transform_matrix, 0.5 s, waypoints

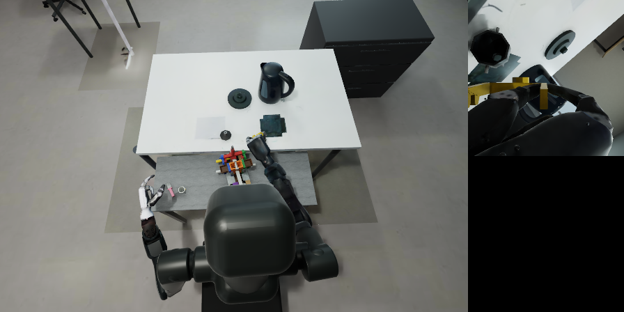R 539 -64 159, 88 3 -48, 31 73 61, 5, tips 0 104 164, -1 135 177, -10 98 117, -31 99 119, -48 100 120. L 330 376 161, 71 -70 2, 63 65 42, 52, tips -7 103 160, -6 177 167, 8 110 110, 33 113 109, 41 114 111. Camera 40 24 1092, 40 1 -92, -2 -100 -2
right matrix: -0.372 0.305 0.876 0.539 0.678 0.734 0.032 -0.064 -0.634 0.606 -0.481 0.159; gripper: 0.005; thumb: 0.000 0.104 0.164; index: -0.001 0.135 0.177; middle: -0.010 0.098 0.117; ring: -0.031 0.099 0.119; little: -0.048 0.100 0.120
left matrix: 0.305 0.635 0.710 0.330 0.282 0.651 -0.704 0.376 -0.910 0.415 0.019 0.161; gripper: 0.052; thumb: -0.007 0.103 0.160; index: -0.006 0.177 0.167; middle: 0.008 0.110 0.110; ring: 0.033 0.113 0.109; little: 0.041 0.114 0.111

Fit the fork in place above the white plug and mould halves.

right matrix: -0.421 -0.091 0.903 0.481 0.139 0.977 0.164 0.033 -0.897 0.194 -0.398 0.167; gripper: 0.000
left matrix: 0.306 0.634 0.710 0.330 0.281 0.652 -0.704 0.376 -0.910 0.415 0.021 0.161; gripper: 0.050; thumb: -0.007 0.102 0.160; index: -0.006 0.178 0.167
